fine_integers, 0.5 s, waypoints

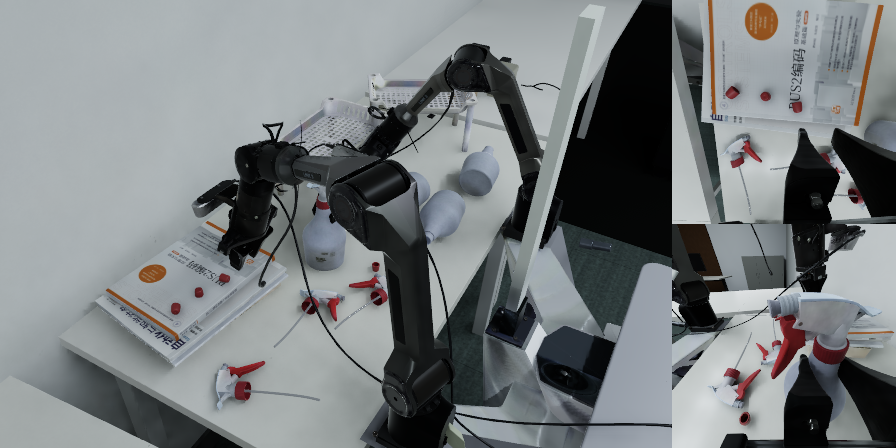R 342 -1 121, 6 96 -28, 100 -6 1, 35. L 385 205 137, 25 8 -97, 0 -100 -8, 33. Camera -174 795 834, 41 -67 -62, -85 -52 0
34192,-147,12061,-14647,-13863,-11031,3497,38541,20535,13680,-30356,154,-3838,3339

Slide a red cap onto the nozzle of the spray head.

34169,-149,12052,-14633,-13882,-11033,0,39895,22235,12729,-30683,-2775,-3693,3364
